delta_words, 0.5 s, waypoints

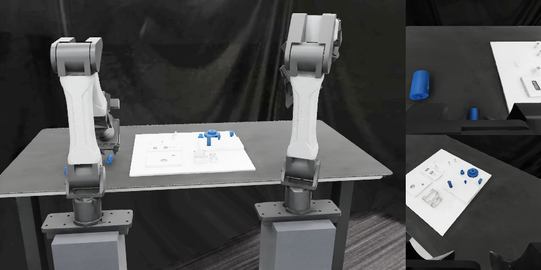R 281 292 1183, -46 71 53, 75 -1 66, 59. L -304 463 1212, -7 53 84, 100 0 8, 30. Camera 496, 0 32 95, 100 0 0

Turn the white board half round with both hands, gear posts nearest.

R left 103 down 31 away 10 tipnear 8 cw 19 tipright 6 close 1 L right 34 up 37 away 31 tipaway 2 cw 7 close 1
